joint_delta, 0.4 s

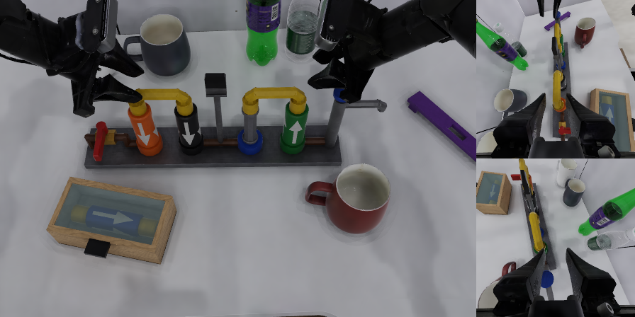R joints 12 114 -90 39 55 -90, 444 -114 181, 24 58 -78, 97 -21 14, 36. L joints -3 109 -85 -44 64 108, 411 156 186, 15 -64 -76, -99 -3 -17, 34. Camera -23 -13 719, 50 3 -86, 2 -100 -2

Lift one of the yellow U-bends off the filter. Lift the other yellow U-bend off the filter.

R505528462551586430499 L501509487492518498501
